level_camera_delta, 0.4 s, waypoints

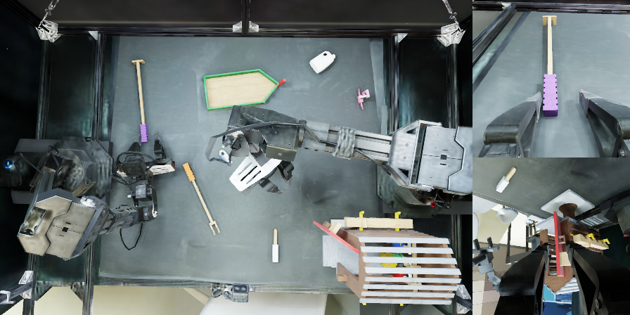R 86 650 -15, 41 78 -47, 75 0 67, 18. L -276 854 120, -8 27 96, 99 -4 10, 43. Camera 870, -2 100 7, 100 2 0

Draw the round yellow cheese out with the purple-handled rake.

R500500500500500500501 L487505509502498504499
